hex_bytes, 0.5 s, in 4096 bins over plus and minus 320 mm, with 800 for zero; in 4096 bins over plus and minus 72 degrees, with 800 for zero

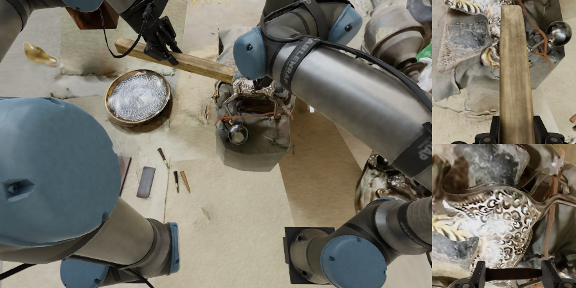R 119 529 434, -7 100 -2, 22 0 -98, 59. L -126 488 487, 50 86 -13, -23 -1 -97, 35. Camera 923, -1 93 38, 100 1 0

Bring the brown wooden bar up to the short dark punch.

800800800800800800C618978BD88288F823730FFF
